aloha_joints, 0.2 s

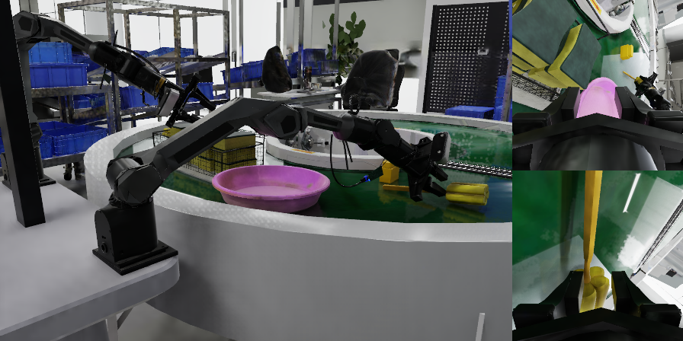R joints -17 158 -136 -25 22 86, 664 -519 41, 73 -37 -57, 67 29 68, 28. L joints -44 98 -62 70 8 34, 366 -13 178, 71 -47 -52, 22 -56 80, 40. Camera -315 -960 327, 65 72 -25, 74 -67 0
[-0.777, 1.710, -1.083, 1.217, 0.146, 0.591, 0.47, -0.292, 2.752, -2.366, -0.436, 0.384, 1.510, 0.33]

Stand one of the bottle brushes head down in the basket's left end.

[-0.714, 1.772, -1.132, 1.424, -0.158, 0.765, 0.46, -0.292, 2.752, -2.366, -0.436, 0.384, 1.510, 0.32]
